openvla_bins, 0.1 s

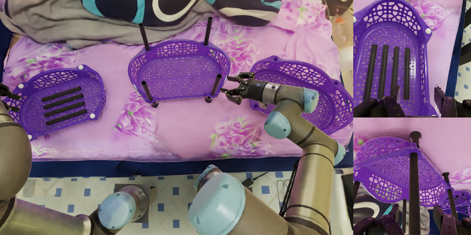R 202 -136 865, -70 -27 66, -53 82 -21, 56. L -651 -56 859, 47 30 83, 30 83 -47, 57. Camera 1034, -3 -27 -96

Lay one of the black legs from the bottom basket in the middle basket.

125 127 130 128 128 127 110 128 128 128 128 128 128 164
